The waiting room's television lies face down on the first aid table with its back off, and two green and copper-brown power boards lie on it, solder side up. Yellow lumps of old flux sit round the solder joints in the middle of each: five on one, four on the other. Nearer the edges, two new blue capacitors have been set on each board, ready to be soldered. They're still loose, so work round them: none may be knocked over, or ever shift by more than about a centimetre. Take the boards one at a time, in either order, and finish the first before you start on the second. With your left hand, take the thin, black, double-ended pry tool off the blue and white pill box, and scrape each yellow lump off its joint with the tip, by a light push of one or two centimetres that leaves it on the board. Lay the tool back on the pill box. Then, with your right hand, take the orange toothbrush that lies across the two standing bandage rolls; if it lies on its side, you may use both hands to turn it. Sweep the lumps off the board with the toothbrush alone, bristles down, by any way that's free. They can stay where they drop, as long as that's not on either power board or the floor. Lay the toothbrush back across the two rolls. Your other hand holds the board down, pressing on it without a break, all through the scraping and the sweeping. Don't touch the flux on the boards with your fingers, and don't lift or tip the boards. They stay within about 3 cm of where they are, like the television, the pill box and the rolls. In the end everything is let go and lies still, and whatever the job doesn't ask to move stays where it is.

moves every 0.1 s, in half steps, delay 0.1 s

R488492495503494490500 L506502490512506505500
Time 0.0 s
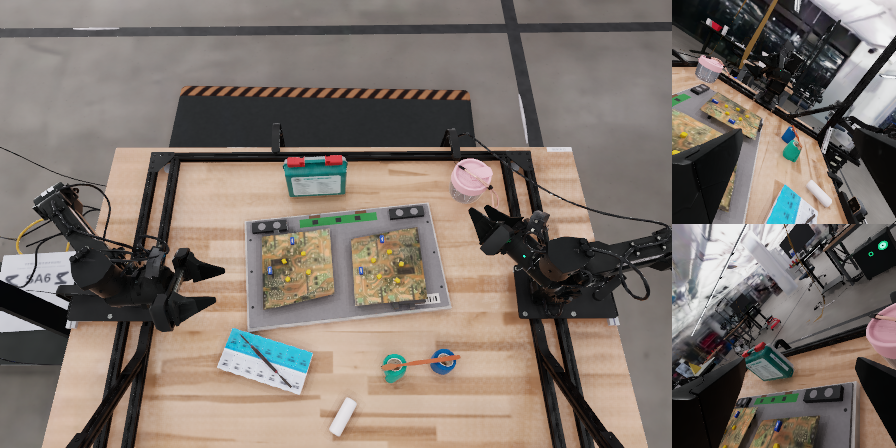C565 R574712357439508579561568541080 L445706312600497507504445416080

R476486491508488481500 L511502481524510509500
R448476478515474466500 L522512464546522517500
R429470469521464453500 L531520450560532525500
R407474464522456446500 L535534443562542531500
R397484461522452446500 L535544443560544535500
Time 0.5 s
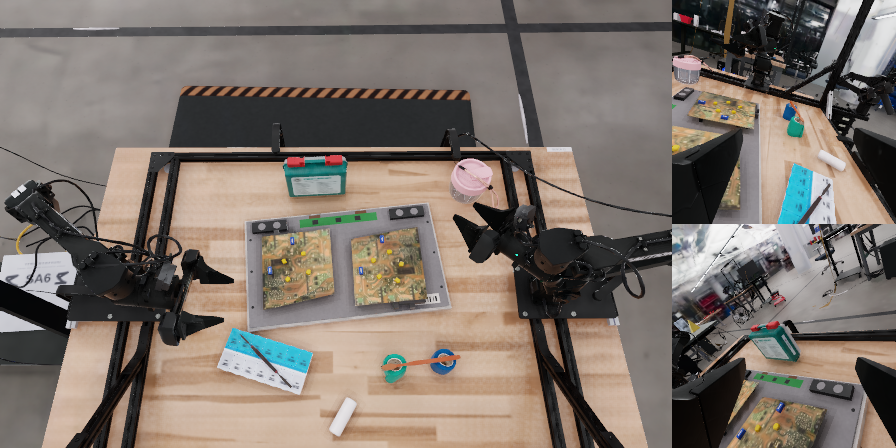C565 R561706351426520565566541563080 L451709304598515488491481402080

R383498462520448449500 L535558449554550535500
R376508464520446451500 L537564450550556537500
R371528470517446454500 L534572456536562538500
R370540474515444458500 L532576462523566538500
R374556486511442465500 L523560475508554528500
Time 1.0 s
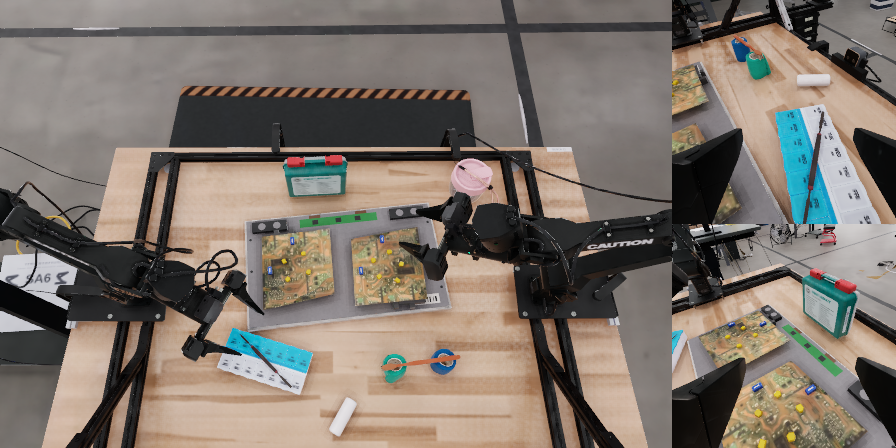C565 R530711343418547532539506592080 L461727293572555457445506416080

R379564492509442471500 L516540484500540518500
R392578501505444478500 L509520495498518509500
R403584507501446483500 L503506500499506504500
R433570509499460489500
R456550505500472494500
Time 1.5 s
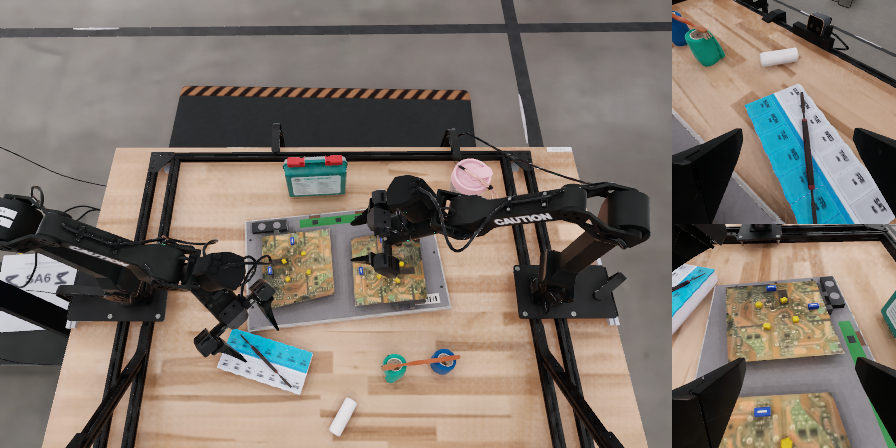C565 R506730343422562495494501600080 L463732291558561446431501427080

R480528502498488499500
R493510502
hold
hold
hold
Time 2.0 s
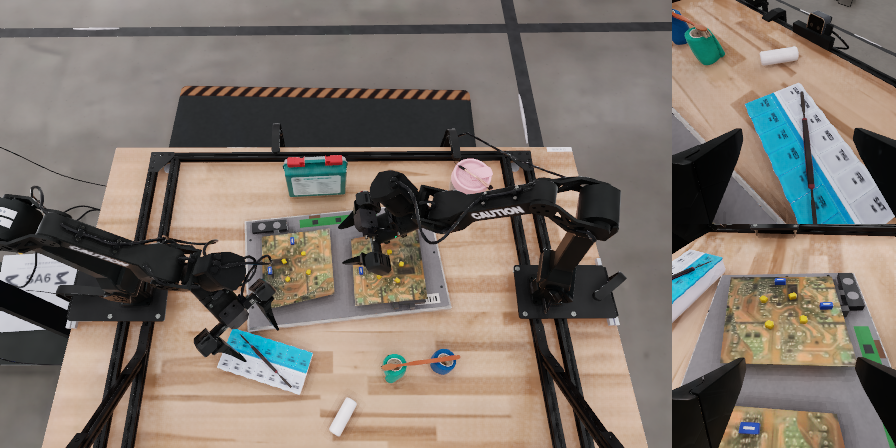C565 R503733344422562491490502599080 L463732291558561446431501427080

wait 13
R490510497500500500460 L500512494501500498460
R480520493500500500460 L499524489500498500460
R474524491502500501460 L499532486500498500460
R471524491502500501474 L497534485500498500474
R471526491502500501486 L499534483500498500486
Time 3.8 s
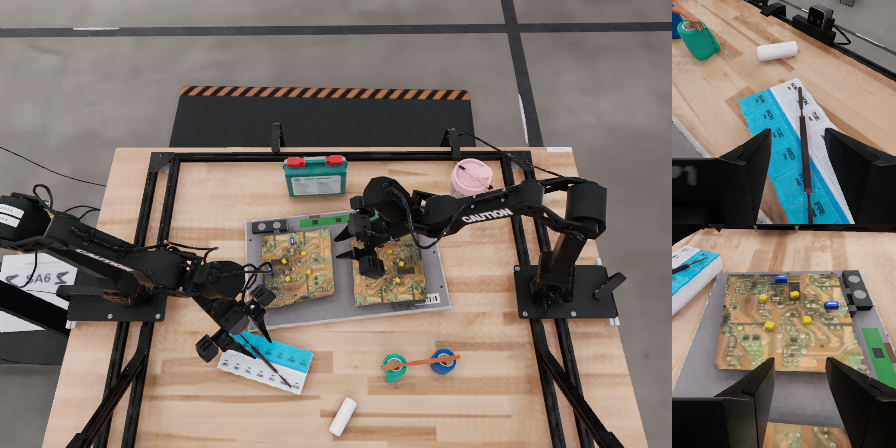C565 R499737342422562491489501599027 L463738288559561446432502427028

R471524491499500502495 L499534486500496500495
R474528494 L499534489
R478530495 L498536493
R488532495 L500532497
R496532499 L500528500
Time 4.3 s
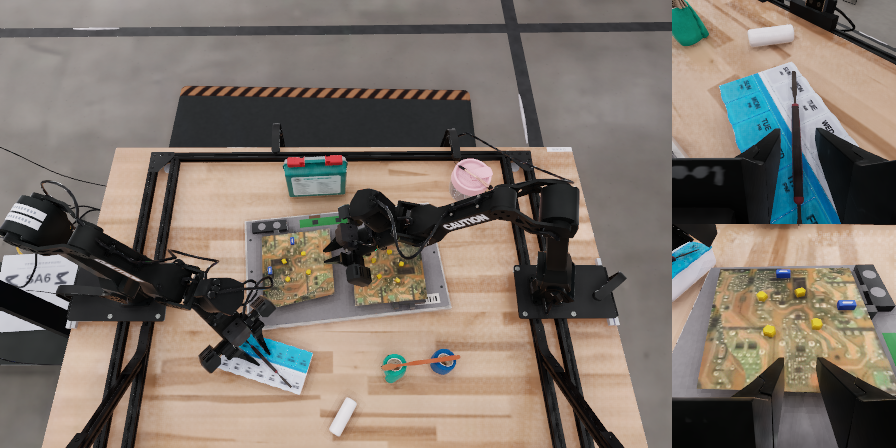C565 R493745340422562491489501599023 L463746285560561447433502426023

R497526500 L500516500
R498522499 L500506500
R500512500
R503510500
R504508501
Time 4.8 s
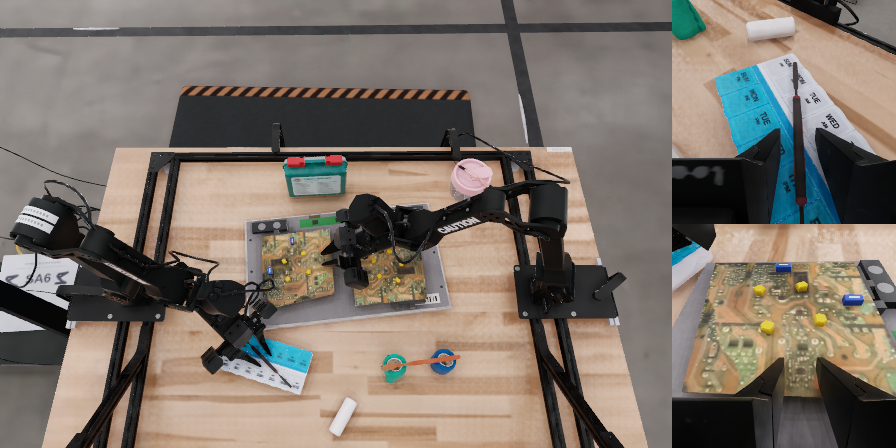C565 R492747341420560491489501599023 L463748285560560447433502426023

R504510501
R503508500
R504510498
R503506500
R504508501
R504508498
R503506500
R503506500
R502506501
R503506500
R503506500
R503506500
R503506500
R503506500
R503506500
R503506500 L500500500499500502477
R503506500 L500500500499500502477
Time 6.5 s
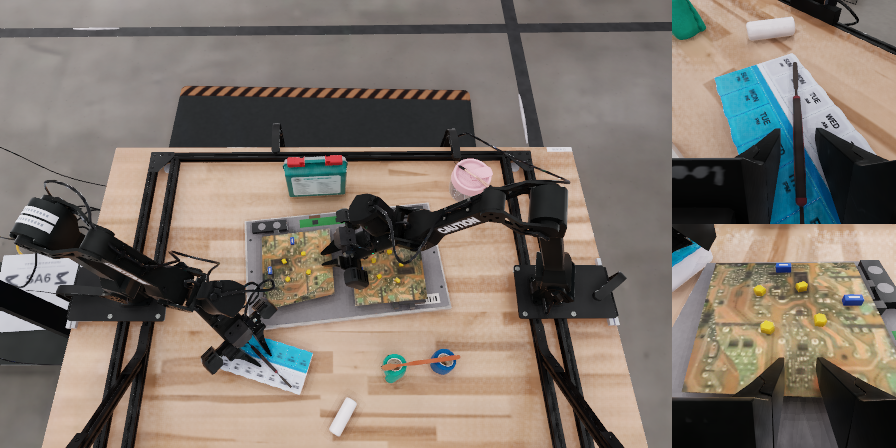C565 R492747341420560491489501599023 L463748285559560446432501426012

R503506500 L500500500500500500488
R503506500 L499500502500500500495
R503506500 L499502502500500500495
R503506500 L500500500500500500495
R503506500
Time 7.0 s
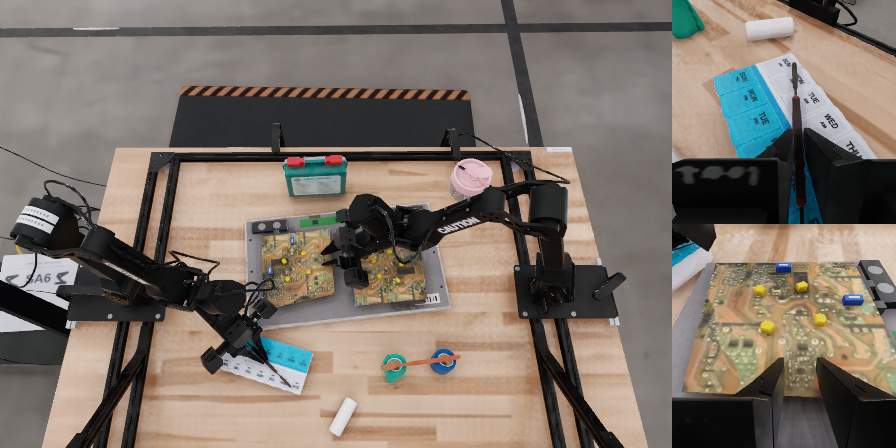C565 R492747341420560491489501599023 L463748285559560447433501426006

R503506500
R503506500 L499476502
R503506500 L499454502
R503506500 L501450511500486506495
R503506500 L504458524500472513495
R503506500 L504468545501452524495
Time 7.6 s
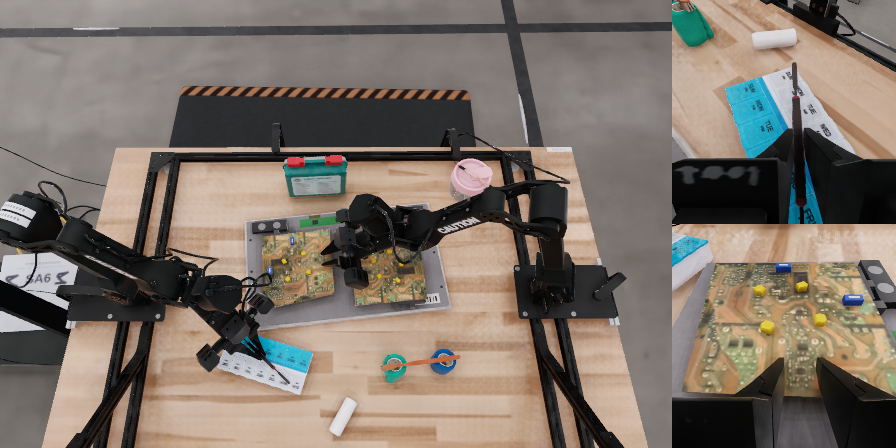C565 R492747341420560491489501599023 L462740288561564453440498420006

R503506500 L502474559501438533495
R503506500 L500476565502428538495
R503506500 L500474568502426538495
R503506500 L500474568503428537495
R503506500 L500474568503428537495
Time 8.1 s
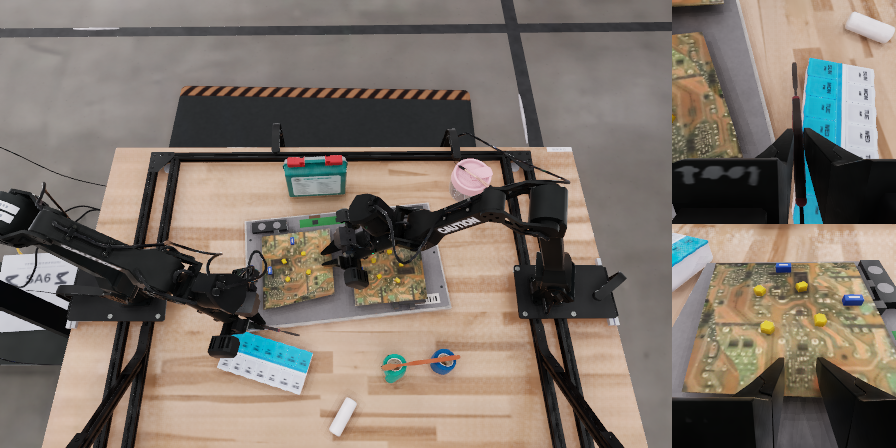C565 R492747341420560491489501599023 L462734304554584490497490401006

R503506500 L499476567502430535495
R503506500 L499476567502430535495
R503506500 L500480550501446527495
R503506500 L500486534502462520495
R503506500 L501494514501482508495
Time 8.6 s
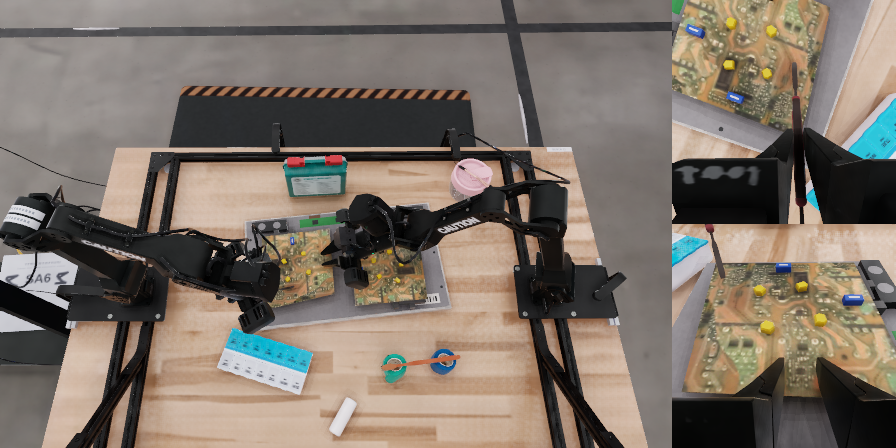C565 R492747341420560491489501599023 L461729317528595514548498413006

R503506500 L502494504499494502495
R503506500
R503506500
R503506500
R503506500
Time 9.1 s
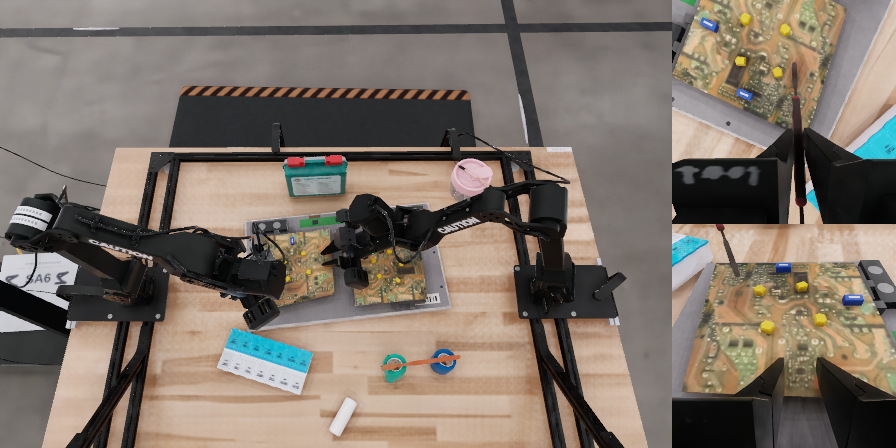C565 R492747341420560491489501599023 L461729317526595514551499414006

R503506500
R503506500
R503506500
R503506500
R503506500
R503506500
R503506500
R503506500
R503506500 L496516499502500504495
R503506500 L494532498502502507495
R503506500 L494534500
R503506500 L496526505
R503506500 L491514514
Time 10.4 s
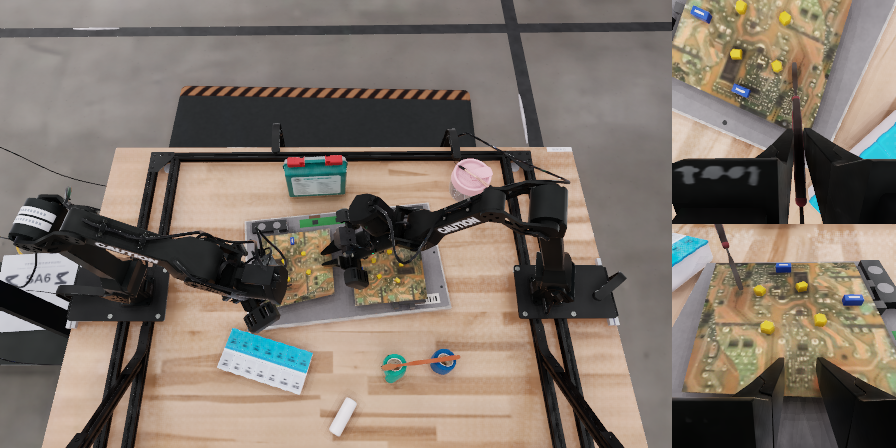C565 R492747341420560491489501599023 L460734317524596515550501414006

R503506500 L487506525
R503506500 L487500525
R503506500 L489500519
R503506500 L495488506
R503506500 L500476497
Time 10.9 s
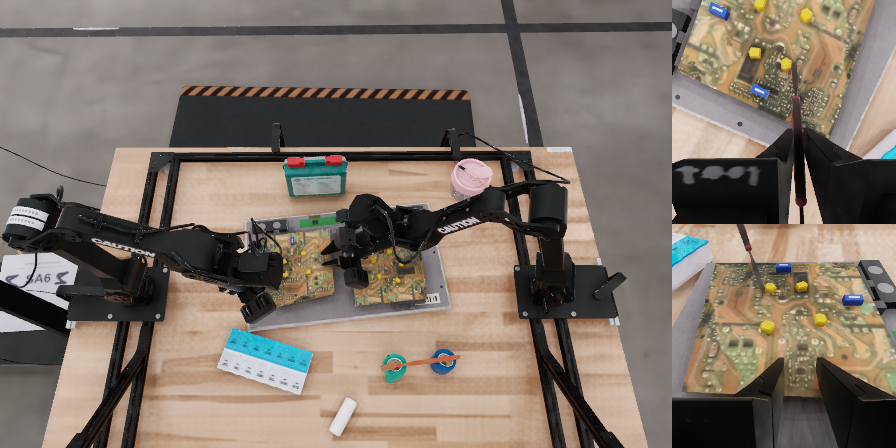C565 R492747341420560491489501599023 L458734322524596515550501414006

R503506500 L495480522
R503506500 L487494549
R503506500 L480502564
R503506500 L480500561
R503506500 L485504542
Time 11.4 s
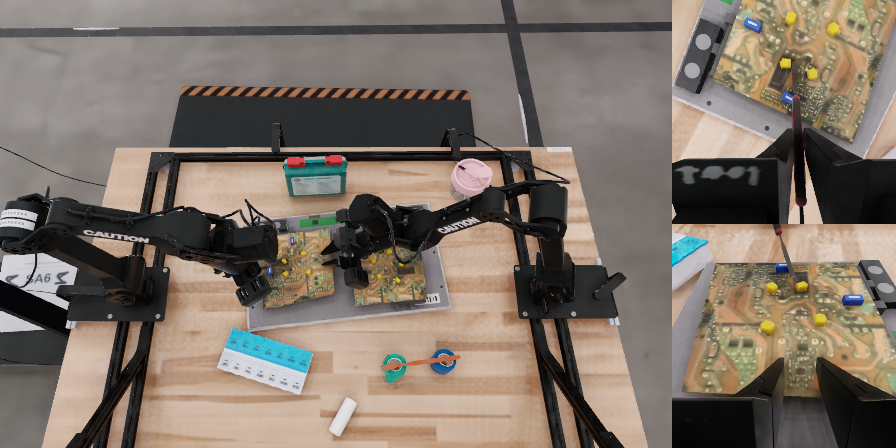C565 R492747341420560491489501599023 L455732332524596515550500414006

R503506500 L491508526
R503506500 L497516510
R503506500 L502518501
R503506500 L507514485
R503506500 L512504476
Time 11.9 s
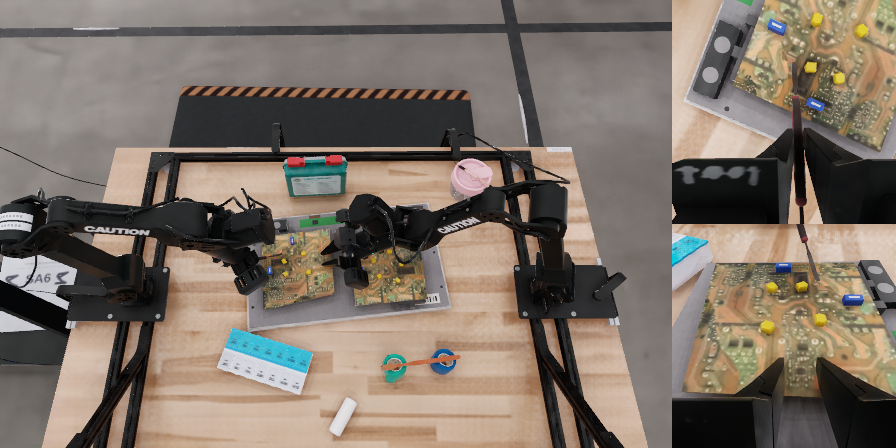C565 R492747341420560491489501599023 L454735335524596514550500413006

R503506500 L512500476
R503506500 L513500482
R503506500 L505488494
R503506500 L499476504
R503506500 L527480536
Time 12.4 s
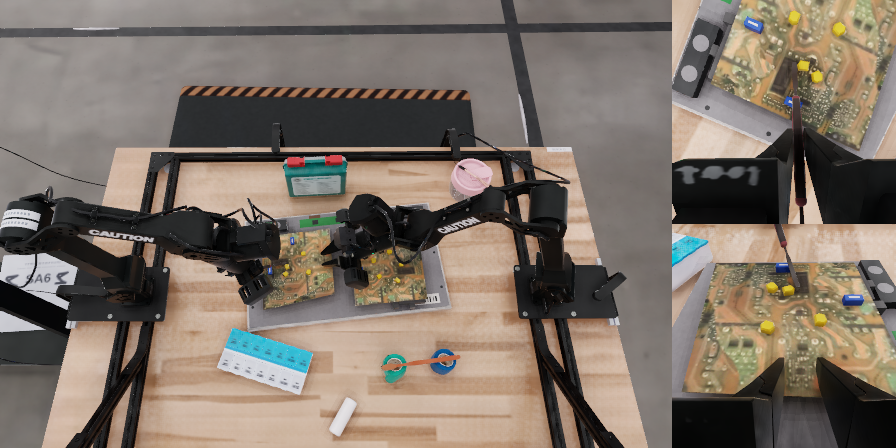C565 R492747341420560491489501599023 L456733331524596515550500414006

R503506500 L557492563
R503506500 L550500552
R503506500 L525506526
R503506500 L509516505
R503506500 L506520500
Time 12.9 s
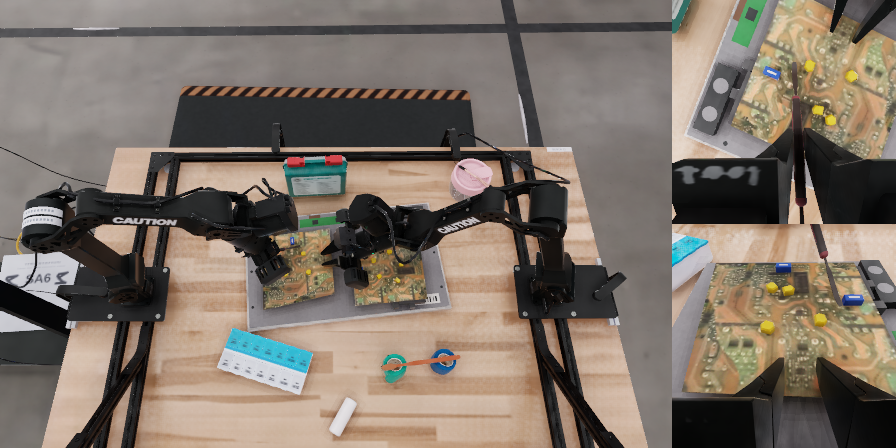C565 R492747341420560491489501599023 L465733341524596514550500414006

R503506500 L509514486
R503506500 L514504478
R503506500 L514500478
R503506500 L510500482
R503506500 L504488493
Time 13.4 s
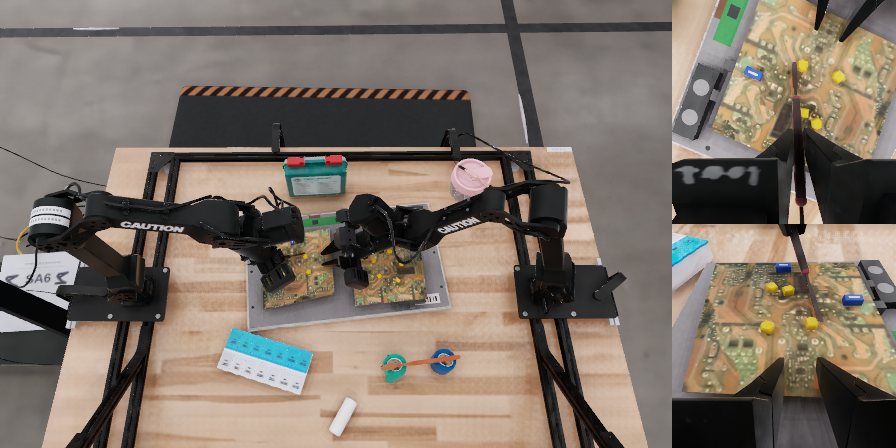C565 R492747341420560491489501599023 L467735336524596514550500413006

R503506500 L497474503
R503506500 L507480480
R503506500 L517494452
R503506500 L523500436
R503506500 L521500437
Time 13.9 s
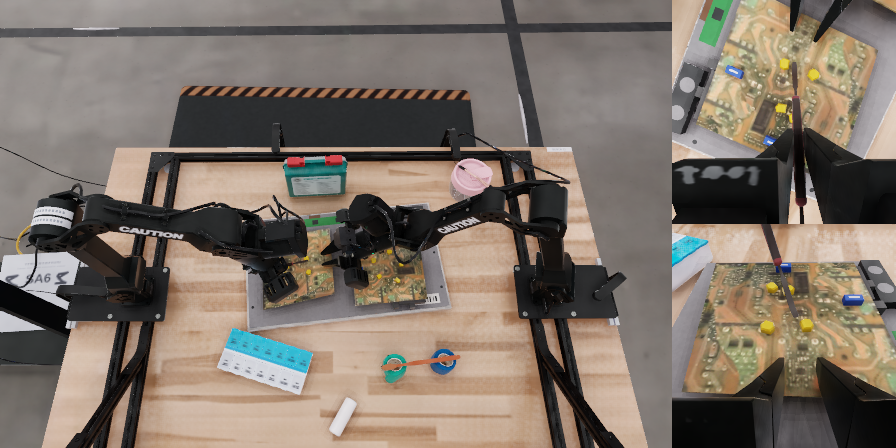C565 R492747341420560491489501599023 L470732328524596514550500413006

R503506500 L514502455
R503506500 L509508474
R503506500 L504514493
R503506500 L500520500
R503506500 L491514516
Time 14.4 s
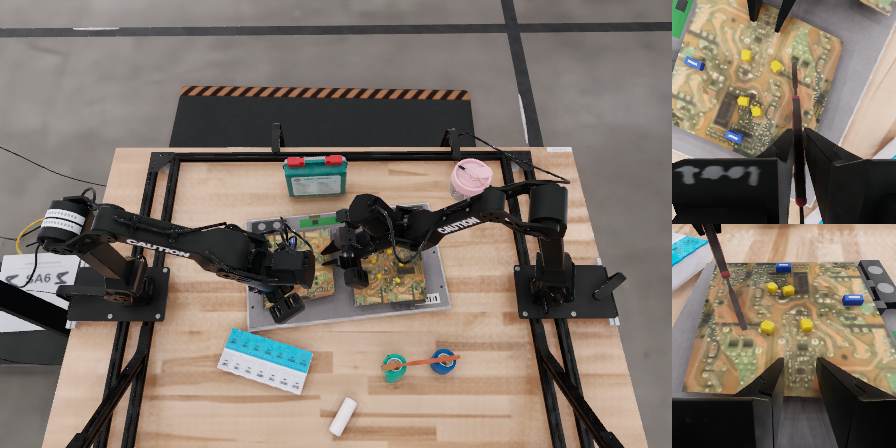C565 R492747341420560491489501599023 L472734322524596514550501413006

R503506500 L487506525
R503506500 L485502524
R503506500 L489500519
R503506500 L496488507
R503506500 L501474498
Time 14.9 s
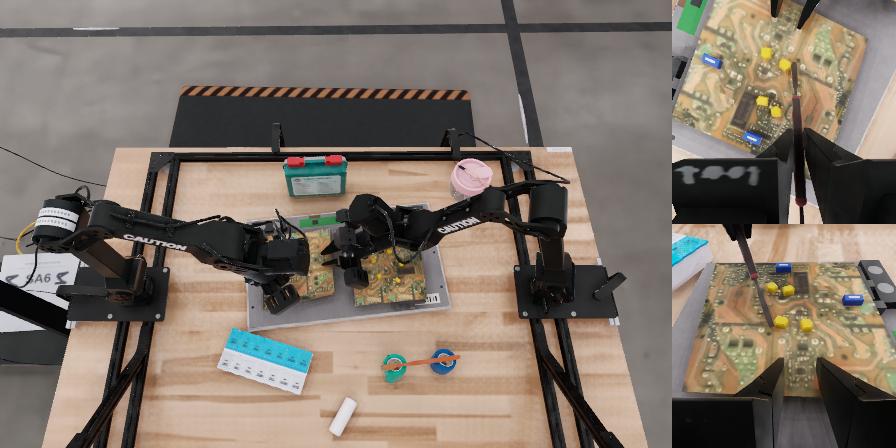C565 R492747341420560491489501599023 L469734327524596515550501414006

R503506500 L495468481
R503506500 L488468471
R503506500 L490482481
R503506500 L497492495
R503506500
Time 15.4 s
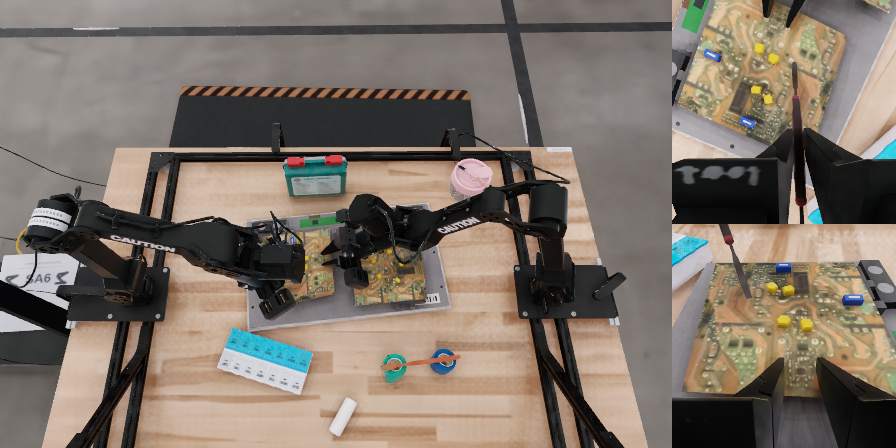C565 R492747341420560491489501599023 L468728322524596514550501414006

R503506500
R503506500
R503506500
R503506500
R503506500
R503506500
R503506500
R503506500
R503506500
R503506500
R504480498 L499504489500510494495
R504458498 L495508478499522489495
R521446481501502498500 L493516455497542479495
R540442465501502498500 L493522440496556471495
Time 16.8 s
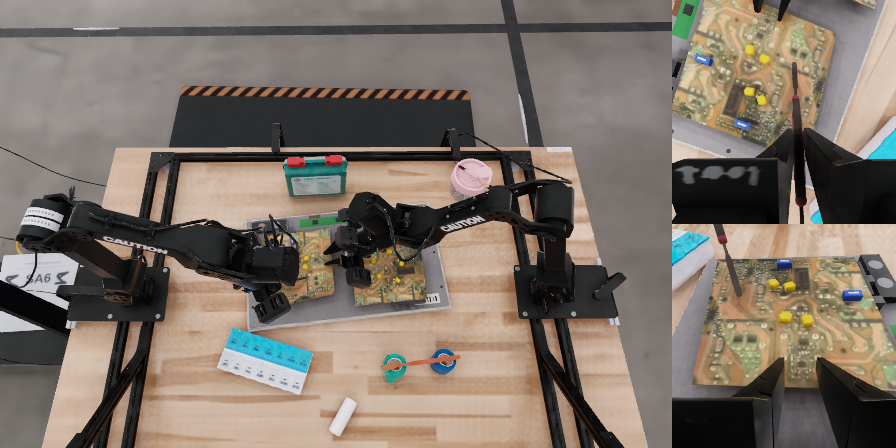C565 R495743339422562491490501599023 L467730319533594510537497407006

R574462437500500494500 L491526430497564466495
R599478416499500492500 L489522429496566465495
R610482407501500490500 L486522426496566465495
R610480407501500490500 L486522426496566465495
R610480407499500489500 L486522426496568465495
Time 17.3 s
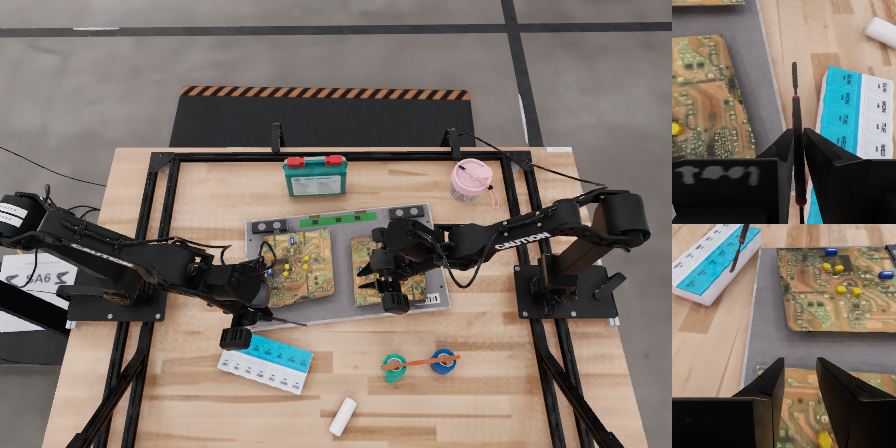C565 R518736320428569492490501599023 L465736301557579480479490403006

R610480407499502489500 L487522429497568463495
R611480408499502489500 L487520434497560469495
R611478408498500490500 L488518443498552472495
R608478408498500490500 L491530464499534483495
R607480410499500489500 L495542481498518490495
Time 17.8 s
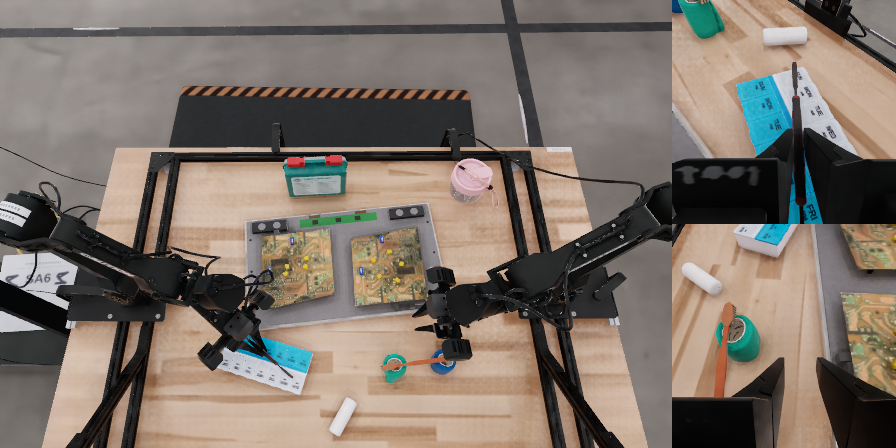C565 R546732296436576492490501599023 L463741286558563448434499425006

R580482429498500490500 L500540494
R557484448497500495500 L498534499
R525488477 L500518500
R508494491 L500506500
R497496500
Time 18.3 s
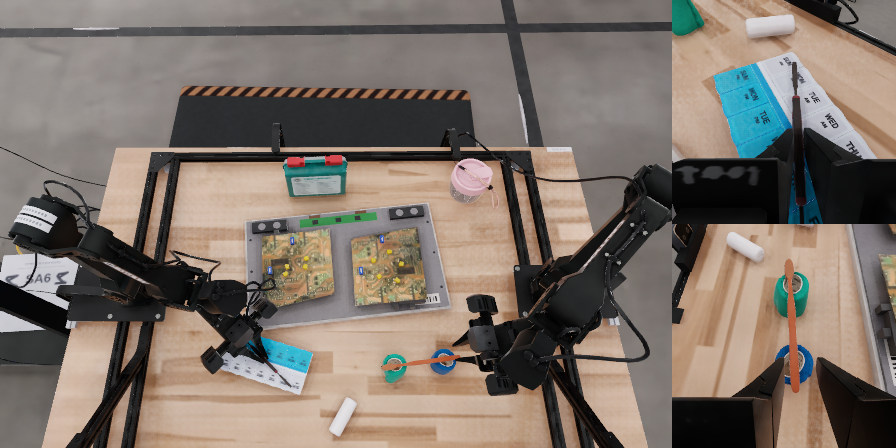C565 R559729286439579493491502600023 L463748285558562447433500426006

R498496499
R500496497
R500496497
R498496499
R498496499
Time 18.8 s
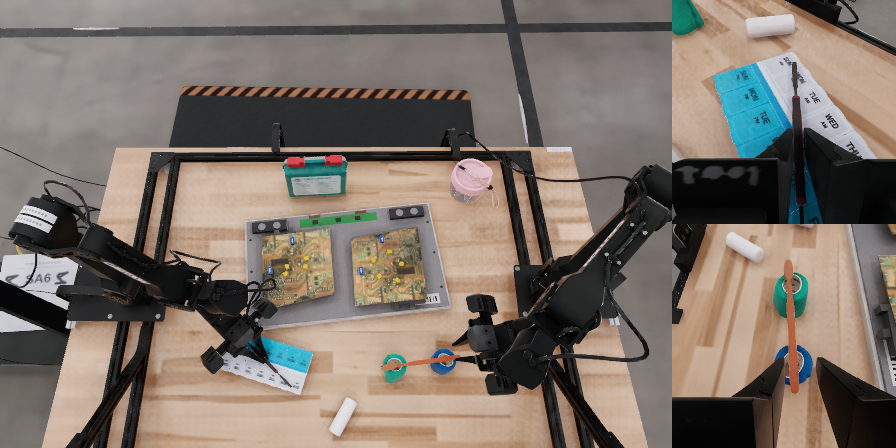C565 R559729286439579493490502600023 L463748285558562447433500426006

hold
hold
hold
hold
R481516497500498503500 L498502499502500501517
R464530493500498506500 L498502499502500501517
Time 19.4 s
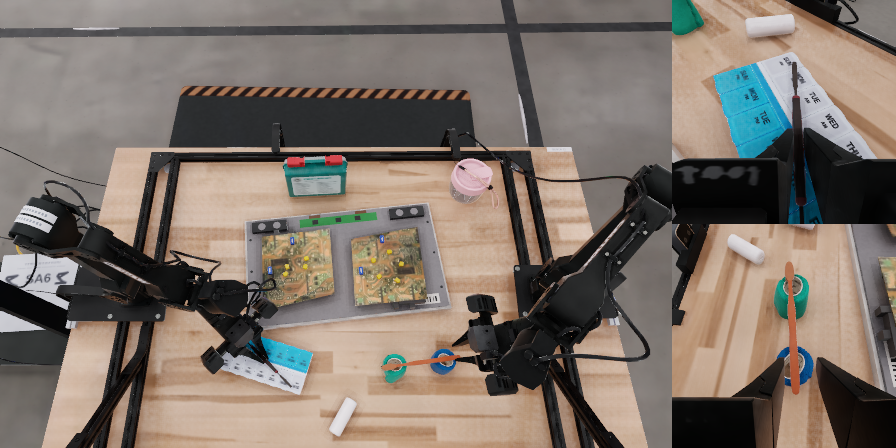C565 R558730286438578492491502600023 L463748285558562447433499426008

R452548491501496508500 L499500502500500500514
R449558489499496510500
R468554494 L500480500
R491542498 L500458500
R502524501 L498444514501494498500
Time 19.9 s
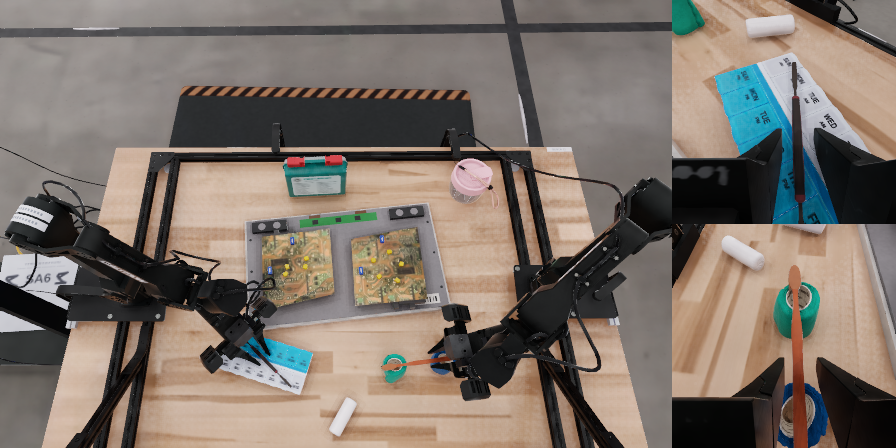C565 R549741284434575491488501599023 L463744286558563448433499426021

R500510500 L497446531501490498500
L489466572500476500500
L488482605498466499500
L483494626498458499500
L483490632500456500500
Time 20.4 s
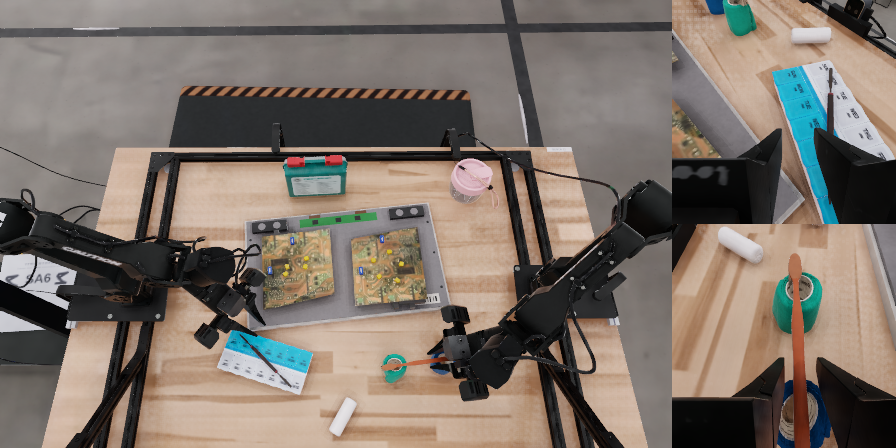C565 R549743284434575491488501599023 L460737305569562462452500412021

L481492635500456500500
L481490635500456500500
L482488631500458497500
L483488626500458500500
L487490596500470500500
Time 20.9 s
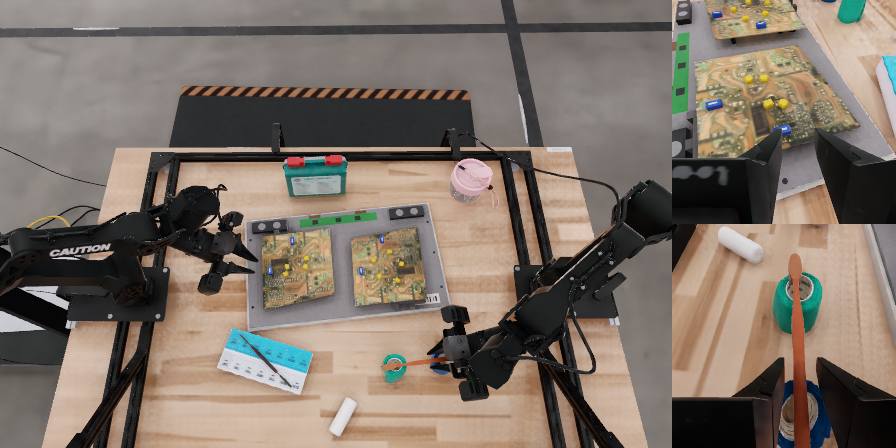C565 R549743284434575491488501599023 L454735339578563491489500401021

L492492566501480498500
L497496529500490497500
L499496510
hold
hold
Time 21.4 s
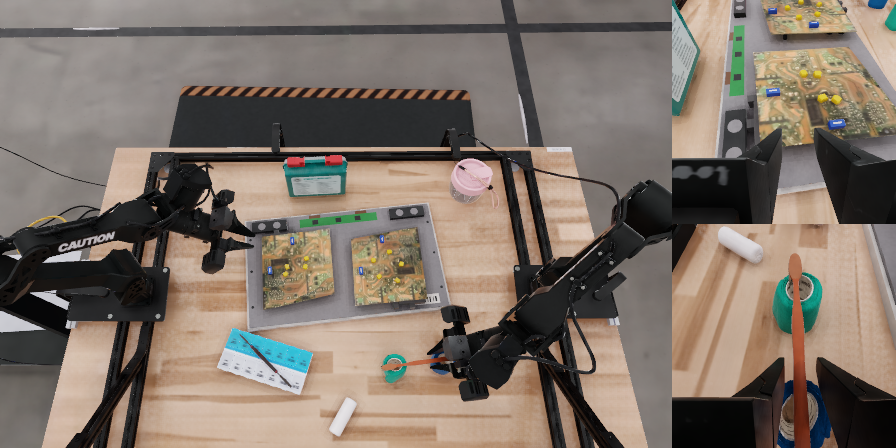C565 R549743284434575491488501599023 L453734347578562499499499400021

hold
hold
R499500502500500500477 L513512497
R500500500500500500477 L525524495501502498500
R500500500500500500489 L536544491
R500500500498500499494 L543556489500504500500
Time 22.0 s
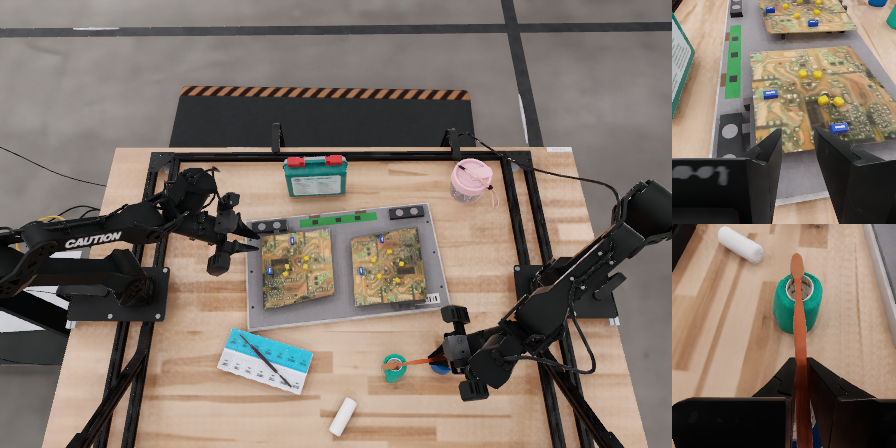C565 R549743284434575491488502599007 L457739346579562498497500400021

R500480503500500500494 L528556495
R500460503500500500494 L510546498
R483460517501502498494 L500534500
R466470534500504497494 L500524500
R437488562501508496494 L496516499
